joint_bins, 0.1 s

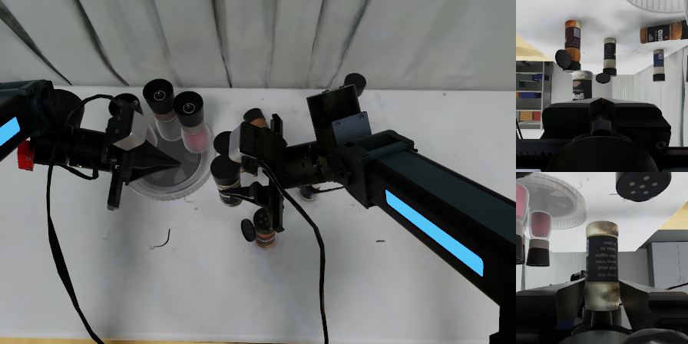R joints 21 121 79 -14 -57 -49, 392 53 191, 0 89 -45, -100 0 1, 37. L joints 8 135 98 -67 67 104, 424 145 174, 3 -93 -38, 100 3 -1, 0. Camera 149 1 719, 44 2 -90, 3 -100 -1

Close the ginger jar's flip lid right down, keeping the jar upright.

129 136 138 118 125 118 57 128 128 128 128 128 128 0
